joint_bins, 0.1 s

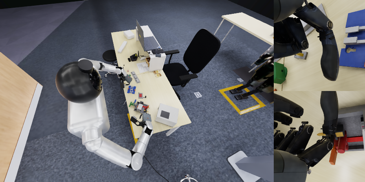R joints -42 -34 67 -82 30 26 -29, 322 -159 71, -31 13 -94, 39 92 0, 36, tips 22 90 50, 6 151 132, -22 87 78, -43 102 82, -63 120 75. L joints -21 41 -36 -102 -24 -58 18, 306 307 77, -37 18 -91, -83 38 41, 25, tips 20 -59 62, 14 -132 135, -18 -101 59, -38 -117 63, -56 -130 67. Camera 177 -462 1081, 19 52 -83, 94 -34 0

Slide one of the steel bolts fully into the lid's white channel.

128 128 128 128 128 128 128 99 128 128 128 128 128 128 128 128 128 128 128 128 128 128 128 129 132 128 129 128 130 124 48 128 128 128 128 128 128 128 128 128 128 128 128 128 128 128
